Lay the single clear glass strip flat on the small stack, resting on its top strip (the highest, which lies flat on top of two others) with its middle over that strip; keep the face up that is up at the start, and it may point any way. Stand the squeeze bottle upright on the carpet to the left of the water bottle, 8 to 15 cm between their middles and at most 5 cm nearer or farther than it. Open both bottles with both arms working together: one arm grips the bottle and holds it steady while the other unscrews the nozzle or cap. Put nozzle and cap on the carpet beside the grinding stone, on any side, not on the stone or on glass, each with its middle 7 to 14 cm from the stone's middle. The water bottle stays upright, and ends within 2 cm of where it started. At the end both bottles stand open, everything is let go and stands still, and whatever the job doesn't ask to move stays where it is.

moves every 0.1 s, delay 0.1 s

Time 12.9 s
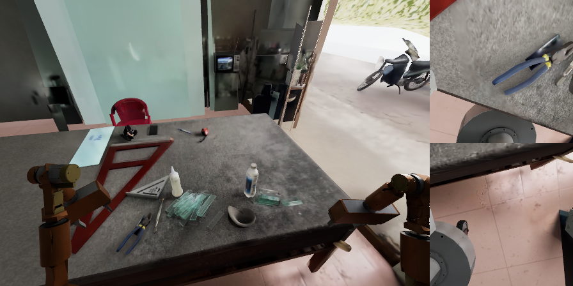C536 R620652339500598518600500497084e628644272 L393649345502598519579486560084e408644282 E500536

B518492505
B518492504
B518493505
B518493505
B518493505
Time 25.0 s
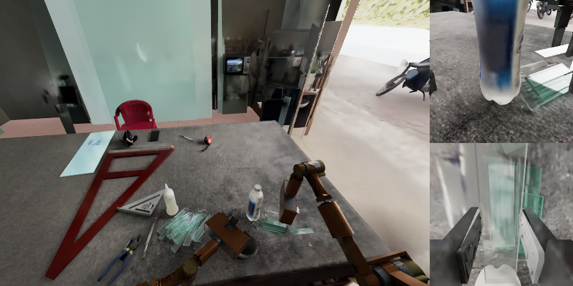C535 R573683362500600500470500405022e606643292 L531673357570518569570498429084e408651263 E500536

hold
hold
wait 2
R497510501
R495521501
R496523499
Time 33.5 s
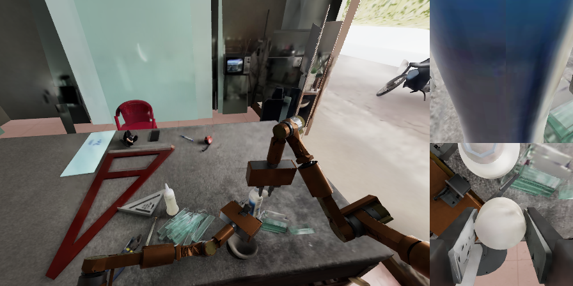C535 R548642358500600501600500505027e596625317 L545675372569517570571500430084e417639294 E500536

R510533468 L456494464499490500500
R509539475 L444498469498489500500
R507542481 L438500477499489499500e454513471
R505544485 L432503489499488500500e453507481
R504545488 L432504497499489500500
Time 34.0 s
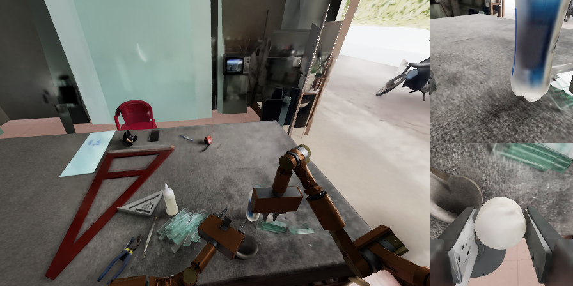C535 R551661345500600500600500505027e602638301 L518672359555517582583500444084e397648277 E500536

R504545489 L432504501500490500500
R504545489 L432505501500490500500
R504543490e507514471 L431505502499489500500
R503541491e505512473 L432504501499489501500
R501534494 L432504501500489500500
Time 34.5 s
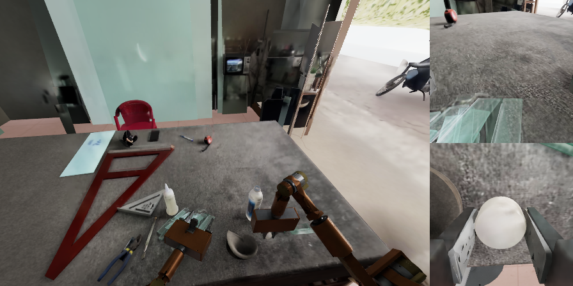C535 R553684340500600501600500505027e608646287 L483674360538518591592499461084e376649267 E500536

R501528497 L432504501500490500500
R501519499 L436504501500490501500
R500512500 L439503501500490500500
R500509499 L454503501500493500500
R500508499 L467502500500495501500
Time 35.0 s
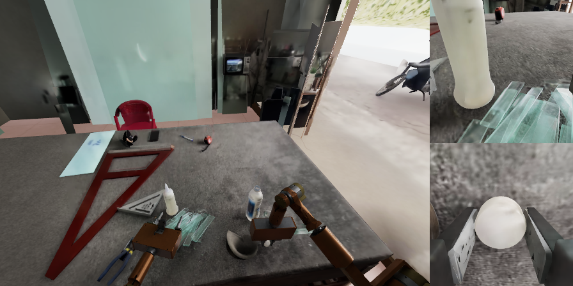C535 R554695339500600500600500505027e609648281 L450676361521517596598499479084e360646259 E500536

R500504500 L485501500
L496501500
hold
hold
R500500500500500500516 L501501509
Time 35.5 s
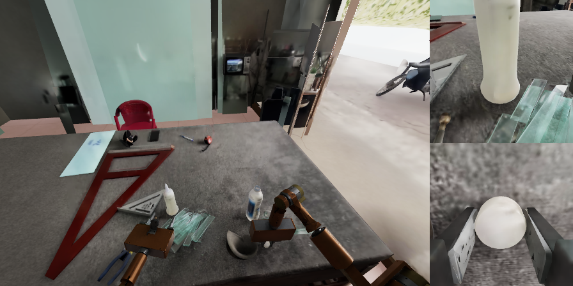C535 R554697339500600500600500505027e609648281 L444676361518518597598500482084e356644257 E500536

R500500500500500500516 L502502519
R500494500500500500506 L503503528500500499490
R500488500 L504504533500501499490
R500480500 L505504533500501500491
R500475500 L505504532500500500493
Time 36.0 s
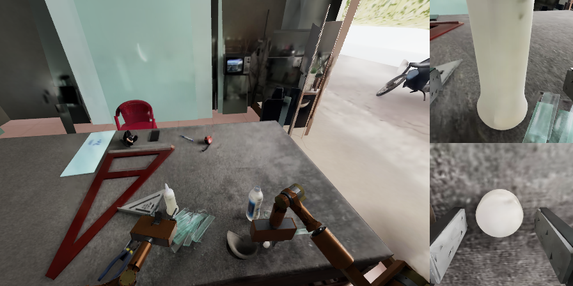C535 R554694339500600500600500505042e609648281 L445678373519518597598499481074e359645265 E500536

R500474500 L505503526500500500494
R499475500 L504502521
R499481500 L502501511500500500468
R500487501 L501500503500500500469
R500493501 L500500500500500500487
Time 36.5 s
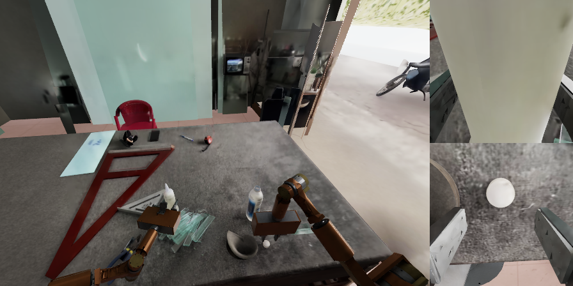C535 R554682338500600500600500505042e608646285 L447679383518518597598500481044e363644272 E500536

R500498500 L500500500500500500493
L500492501500500500493
L499484502500500500493
L499476502
L498471503
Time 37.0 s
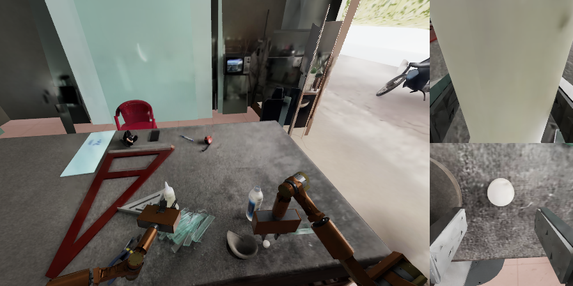C535 R554681339500600500600500505042e607646286 L447674384519518596598499481044e362644272 E500536

L498476502
L498483501
L499491501
L500497501
hold
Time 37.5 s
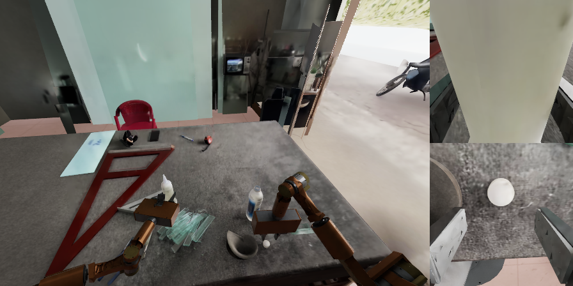C535 R554681339500600500600500505042e607646286 L447666384519518596598499481044e360643273 E500536

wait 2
R497494502 L511500499500502500490
R494488503 L522500499500504500490
R491480505501500500500 L538499500500508500504
R488475506 L550500500500511500500
R485469509502500501500 L557499500501512500500
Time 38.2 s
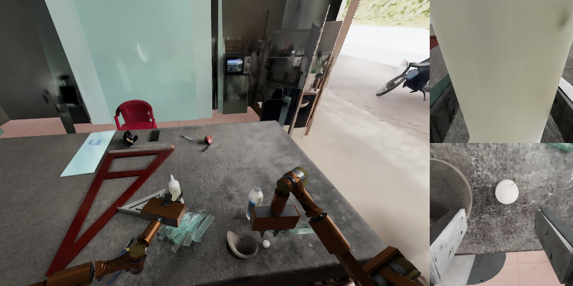C535 R551675340500600500600500505042e604644290 L458666384527518595596499473043e365644276 E500536

R483465511 L560499500501512500500
R481464513 L561498499500512500500
R480464514502500500500 L561498499500512500500
R479466517 L561499500501513500500
R478468520502500501500 L561498500501513500500
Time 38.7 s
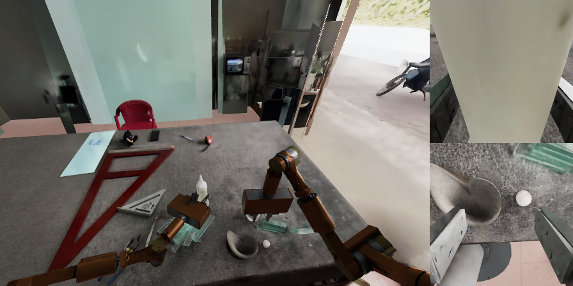C535 R541656347499600503600500505042e592635304 L493667383550518585586500450043e380643288 E500536

R477471523 L558500500500512500500
R477474525502499500500 L556504499500512500500
R476478529 L540514499501509500500
R476482531502500500500e474477517 L526522500501505500500
R476486533e475477514 L513524500
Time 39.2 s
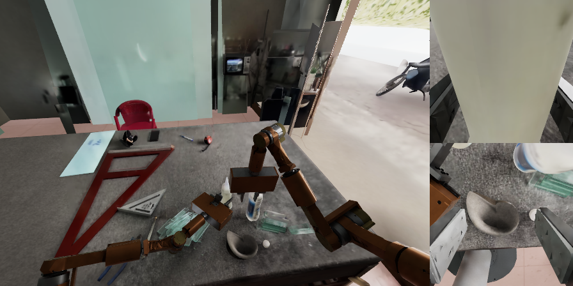C535 R529643361499600506600500505042e581623315 L516673382564518575576500435043e393640296 E500536

R476489534 L506520500
R478491534501500501500 L502515500
R478491533 L501510500
R482498527502500500500 L500505500
R485504522
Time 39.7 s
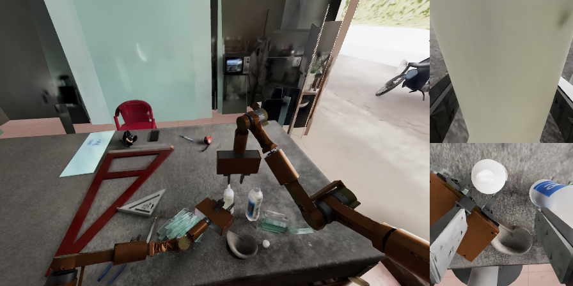C535 R519639377498600508600501505042e572612322 L517679382564517575576500435043e397640297 E500536

R492508512
R496511502
R499507501
R500503500
hold
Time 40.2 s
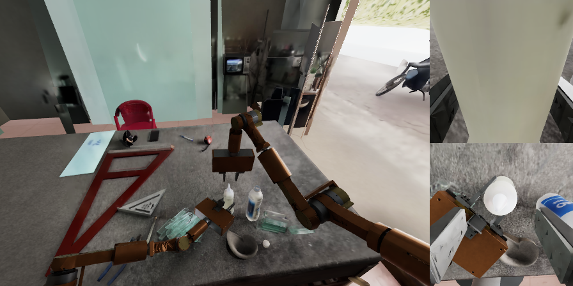C535 R516643382498600509600501505042e567611321 L517679382564517575576499435043e397640297 E500536

hold
R500511500498500500500
R499522499497500499500
R499528498496500499493
R500529498495499499493
R500526499496500499493
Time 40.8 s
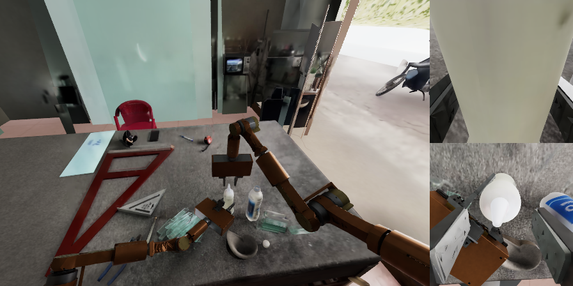C535 R515652381499600504600500505038e567612320 L517679382564517575576499435043e397640297 E500536

R500522499497500500494
R500512499498500500476
R500503500499500500477
R499500500500500500492
R500500500500500500494
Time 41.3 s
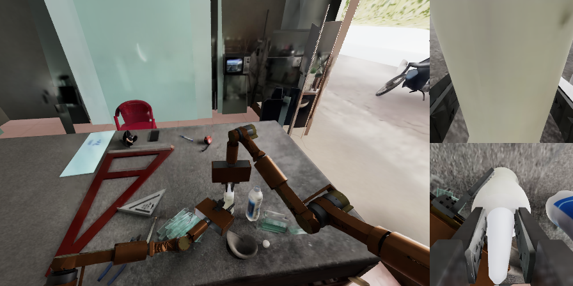C535 R515659381500600500600500505016e567613319 L517679382564517575576500435043e397640297 E500536

R500500500500500500494
R501500500500500500494
R500500500500484500504
R500499500500469500500
R500498500500458500500
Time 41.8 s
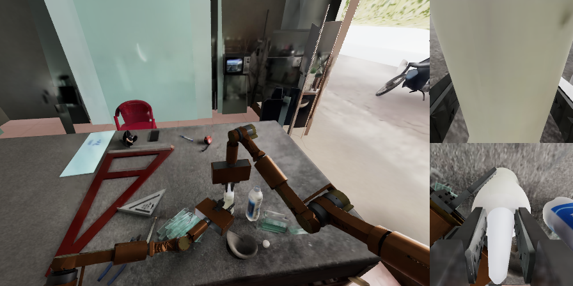C535 R515659381499600500598500522016e568612320 L517679382564517575576500435043e397640297 E500536

R500498500500450500500
R501498500500447500500
R501498500500446500500
R501498501500446500500e499499500
R499498500500446500500
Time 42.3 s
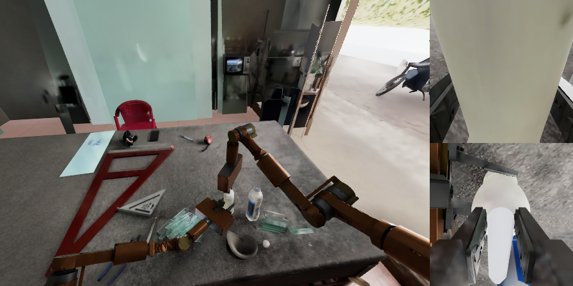C535 R515658381499600500526501597016e571611323 L518679382564517575576500435043e397640297 E500536

R499498500500447500500
R500498500500448500500
R500490500500471500500
R500483500500494500500
R499481500
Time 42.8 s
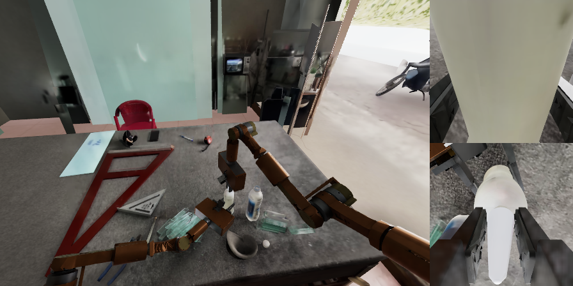C535 R515656381500600499461500592016e569611322 L518679382564517575576500435043e397640297 E500536

R499481500
R499489499
R499497499
hold
hold
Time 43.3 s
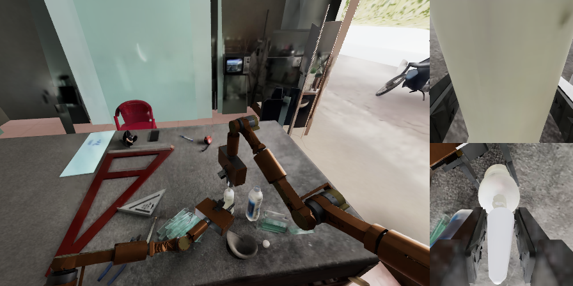C535 R515649381500600500461500592016e563609320 L518679382564517575576500435043e397640297 E500536

L500500500500500500540
L500500500500500500540
L500500500500500500523
hold
hold
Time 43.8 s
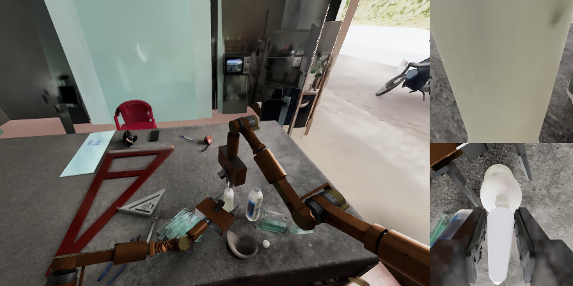C535 R515649381500600500461500592016e563610320 L518679382564517575576500435084e397640297 E500536

hold
R497500493
R495500487
R491500479 L493498492500499500500
R488500474 L487496484500498500500
R485503467 L476495473499496500500
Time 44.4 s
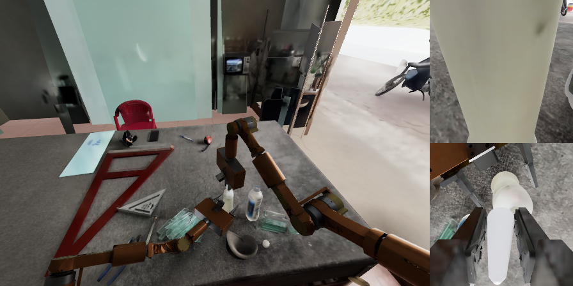C535 R513649375499600500461499592016e562613316 L516679380563517575577500436084e394641295 E500536

R484507463 L468494466499494500500
R484515463 L457494468499493500500
R485521465e501519481 L451492472499493500500
R488530471e506519484 L445492483499493500500
R491535477 L443492490499494499500
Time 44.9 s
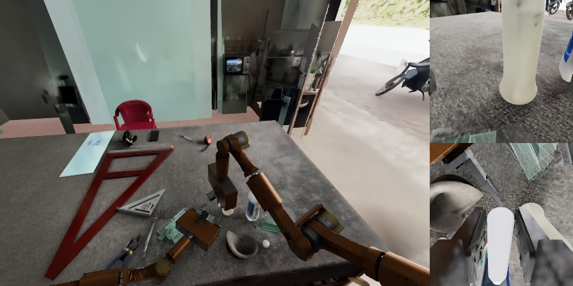C535 R504656357499600500461500592016e559622306 L496674366555517582583500444084e378646279 E500536

R494540484 L441491494500494500500
R495543488 L441491494500494501500
R497543490e511513491 L446492495500494500500
R498543492e513511495 L451493496500494500500
R499540495 L465494497499496500500
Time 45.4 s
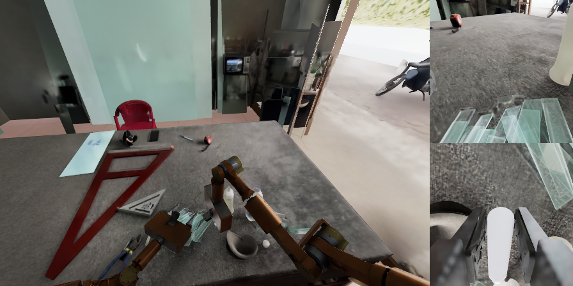C535 R501677350499600500461499592016e563630298 L467669363546517587589500454084e357643268 E500536

R499537495 L475496498499497500500
R499530497 L487498498
R500524498e507503502 L496500499
R500516499e508501505
R501511500
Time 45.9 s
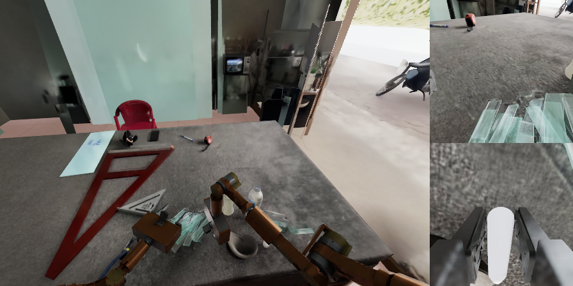C535 R501693348500600499461500592016e566633296 L458667363542518589590499457084e351641265 E500536

R500508500
R500508500
R500504500
Re504499505
Re504499505
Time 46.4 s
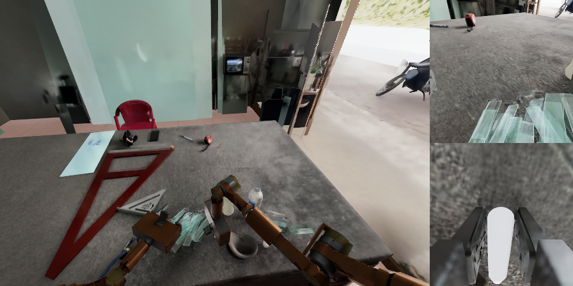C535 R501697348500600500461500592016e567633296 L458667363542518589590499457084e351641265 E500536

hold
hold
hold
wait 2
R500500500500500500521
R500500501500500500521
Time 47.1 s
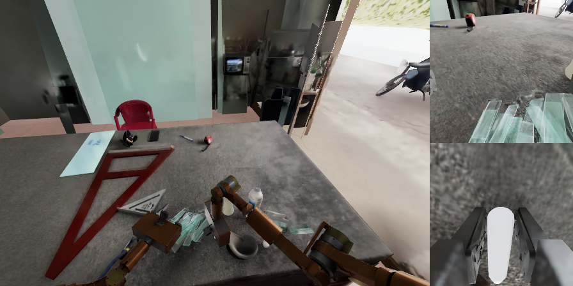C535 R501697348500600500461500592023e568633297 L458667363542518589590499457084e351641265 E500536

R500500500500500500507
hold
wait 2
R500488500500504500500
R500476500500507500500
R500459500500512500500
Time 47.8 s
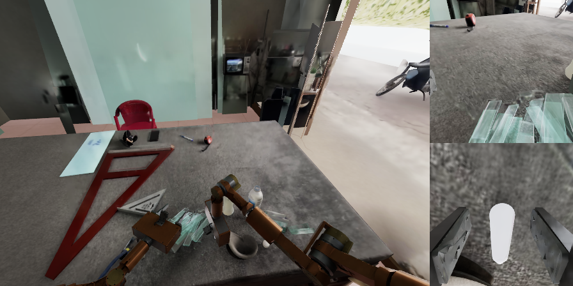C535 R501694348500600499464500593037e568633298 L458667363542518589590499457084e351641265 E500536

R502447500500516500500
R520453496500518500505e513501507
R539464491500521500505e527510501
R554481488501520500500
R560496485500518500500
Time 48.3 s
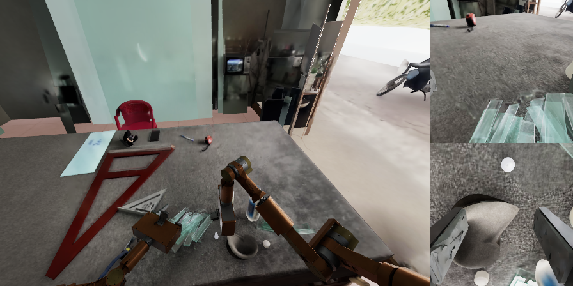C535 R512671345499600500497500600041e573634299 L458667363542518589590499457084e351641265 E500536

R563502483500518500500
R562501484500518500500
R563501484499518500506e545517480
R563500484500518500506e544514479
R559500485500517499500
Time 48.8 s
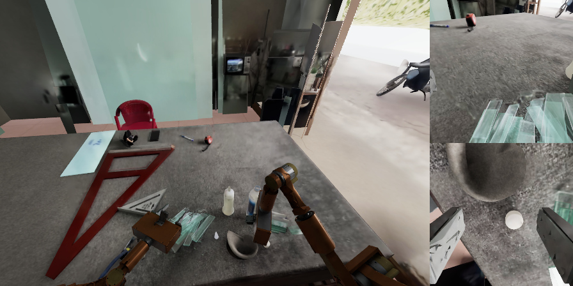C535 R547670336499600501533500594047e595645287 L458667363542518589590499457084e351641265 E500536

R554501485500516499500
R540501489500512500500
R529501492500508500500
R514501496500504500500
R504500499
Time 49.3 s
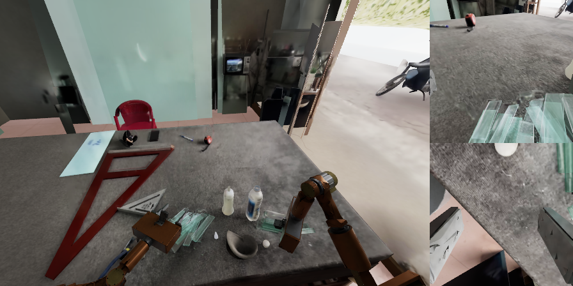C535 R566671331500600501551499586047e607648279 L458667363542518589590499457084e351641265 E500536

hold
hold
hold
hold
hold
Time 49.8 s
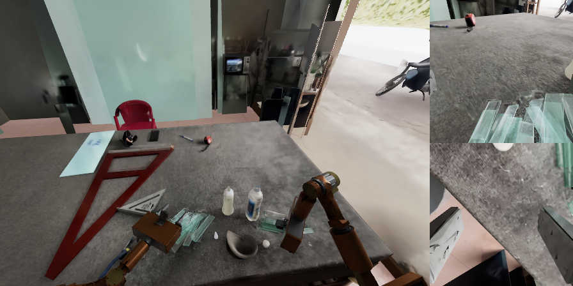C535 R566671331500600501551499586047e608649278 L458667363542518589590499457084e351641265 E500536

hold
hold
hold
hold
hold
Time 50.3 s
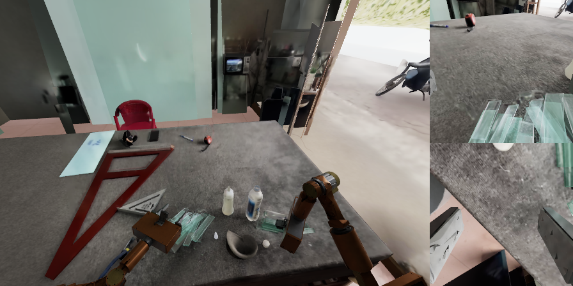C535 R566671331500600501551499586047e608649278 L458667363542518589590499457084e351641265 E500536

hold
hold
hold
hold
hold
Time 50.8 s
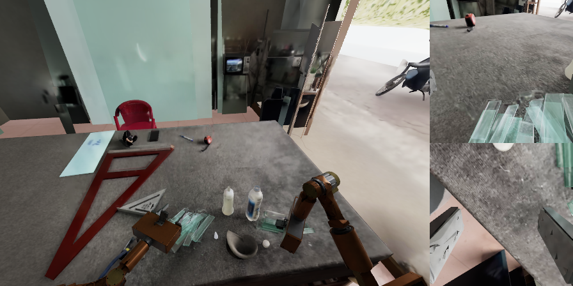C535 R566671331500600501551499586047e608649278 L458667363542518589590499457084e351641265 E500536

done
